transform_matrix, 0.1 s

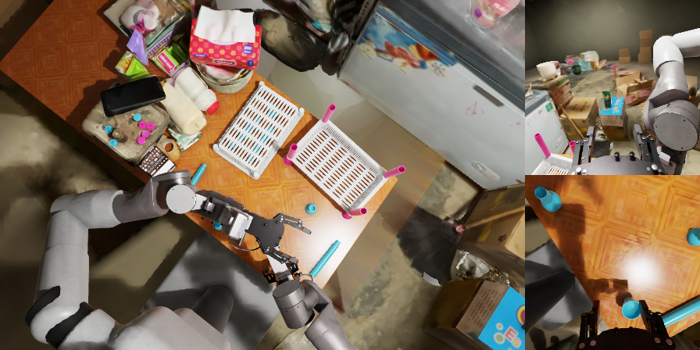R 285 -66 80, 11 20 -97, 86 -51 -1, 59. L 360 -46 362, 22 -97 -9, -97 -21 -8, 59. Camera 346 38 1150, 11 8 -99, 60 -80 0
right matrix: 0.497 0.861 0.113 0.285 0.837 -0.509 0.201 -0.066 0.231 -0.005 -0.973 0.080; gripper: 0.059
left matrix: -0.062 -0.974 0.217 0.360 -0.102 -0.210 -0.972 -0.046 0.993 -0.083 -0.087 0.362; gripper: 0.059

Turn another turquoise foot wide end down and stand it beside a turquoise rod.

right matrix: 0.489 0.865 0.108 0.290 0.847 -0.501 0.179 -0.083 0.209 0.005 -0.978 0.081; gripper: 0.060
left matrix: -0.063 -0.974 0.216 0.360 -0.103 -0.209 -0.972 -0.046 0.993 -0.083 -0.087 0.363; gripper: 0.060
